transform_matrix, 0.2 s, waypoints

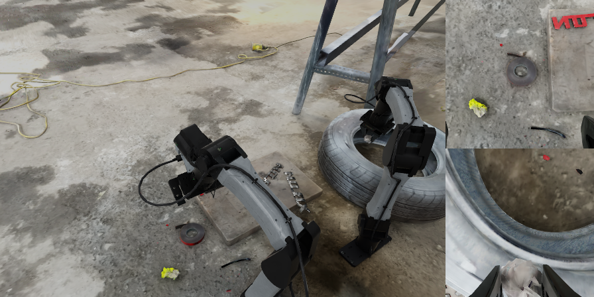R 237 -449 233, 17 -15 -97, -98 -16 -15, 31. L 277 268 309, 50 0 -86, -2 -100 -1, 98. Camera -250 505 916, 66 -41 -63, -53 -85 0
right matrix: 0.130 -0.976 0.173 0.237 -0.977 -0.156 -0.148 -0.449 0.172 -0.149 -0.974 0.233; gripper: 0.031
left matrix: 0.863 -0.016 0.505 0.277 -0.017 -1.000 -0.002 0.268 0.505 -0.007 -0.863 0.309; gripper: 0.098

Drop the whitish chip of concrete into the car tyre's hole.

right matrix: -0.029 -0.987 0.160 0.219 -0.976 -0.007 -0.217 -0.530 0.215 -0.162 -0.963 0.211; gripper: 0.025
left matrix: 0.863 -0.016 0.505 0.277 -0.018 -1.000 -0.002 0.268 0.505 -0.007 -0.863 0.309
